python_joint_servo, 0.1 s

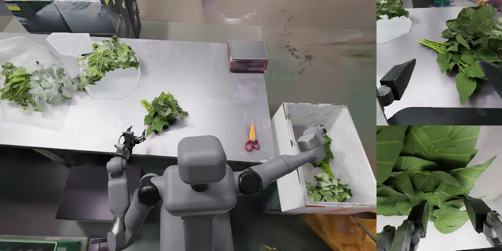R joints -137 -20 41 47 -2 11 -26, 349 -908 -106, 9 -56 -82, 99 16 0, 50. L joints 97 -59 -72 -135 -40 34 24, 416 336 132, 92 -25 -30, -27 -96 -2, 88. Camera -182 50 1251, 47 -2 -88, -5 -100 -1
right.servo_j([-2.399, -0.358, 0.719, 0.820, -0.031, 0.189, -0.450])
right.gripper.move(0.050)
left.servo_j([1.696, -1.035, -1.250, -2.358, -0.697, 0.596, 0.413])
left.gripper.move(0.088)

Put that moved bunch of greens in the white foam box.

right.servo_j([-2.423, -0.364, 0.726, 0.807, -0.023, 0.191, -0.443])
right.gripper.move(0.044)
